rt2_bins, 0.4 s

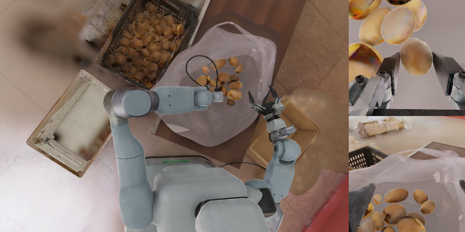R 421 -338 513, 92 25 -29, 26 -96 0, 101. L 413 -161 302, 15 -39 -91, -99 -5 -14, 39. Camera 308 200 1468, -1 -15 -99, -2 -99 15

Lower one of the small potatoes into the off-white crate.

0 128 128 128 128 128 128 0 128 131 157 128 128 128 255
